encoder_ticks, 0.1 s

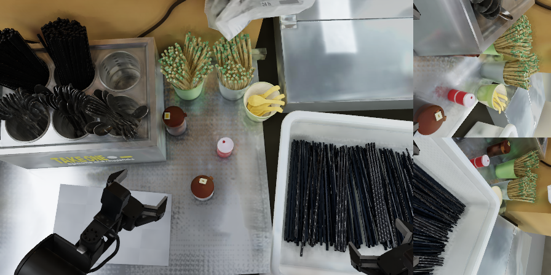R joints 37 -10 -55 -141 -5 44 67, 256 -438 248, 76 28 -59, 37 -93 3, 107. L joints 6 20 -20 -140 18 66 -3, 388 41 184, 65 -51 -57, -59 -80 5, 107. Camera 273 -88 1159, 22 -1 -98, -6 -100 0
2465,1940,1417,441,1988,2544,2812,107,2117,2281,1817,455,2252,2801,2016,107

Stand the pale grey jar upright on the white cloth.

2465,1940,1417,441,1988,2544,2812,107,2046,2311,1686,539,2231,2757,1989,107
